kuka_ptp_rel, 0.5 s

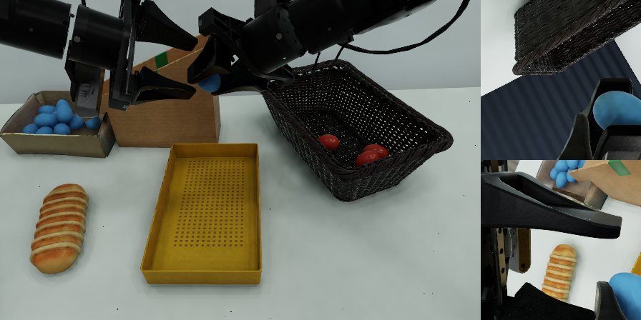R joints 25 125 -81 85 36 -60, 424 61 203, 25 77 -58, 40 -63 -67, 32. L joints -5 119 -71 -83 58 -21, 425 89 218, 26 -85 -46, 88 1 47, 64. Camera 29 13 416, 75 2 -66, 1 -100 -2

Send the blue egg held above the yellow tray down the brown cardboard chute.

R: PTP_REL {A1 1.76, A2 -0.58, A3 0.69, A4 4.31, A5 -1.85, A6 -1.09}
R: GRIP(20.9)
L: PTP_REL {A1 -0.41, A2 0.38, A3 -0.27, A4 -0.16, A5 -0.11, A6 0.03}
L: GRIP(64.2)
